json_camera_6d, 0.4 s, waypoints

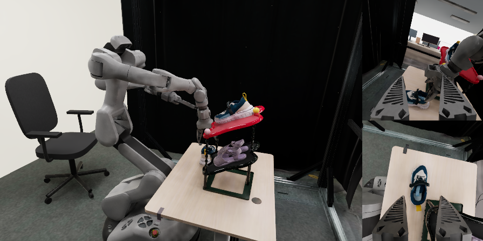R 176 137 1488, 19 88 43, 96 -7 -27, 110. L 90 -89 1527, 89 43 -16, -19 2 -98, 118. Camera 786, 0 -94 -34
{"right": {"position": [0.176, 0.137, 1.488], "rotation": [0.204, -0.465, 0.861, 0.961, -0.073, -0.267], "gripper": 0.110}, "left": {"position": [0.090, -0.089, 1.527], "rotation": [0.421, -0.901, -0.106, -0.194, 0.025, -0.981], "gripper": 0.118}}

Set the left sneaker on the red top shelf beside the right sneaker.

{"right": {"position": [0.167, 0.149, 1.492], "rotation": [0.245, -0.476, 0.845, 0.951, -0.050, -0.304], "gripper": 0.111}, "left": {"position": [0.090, -0.089, 1.527], "rotation": [0.421, -0.901, -0.106, -0.194, 0.025, -0.981], "gripper": 0.119}}
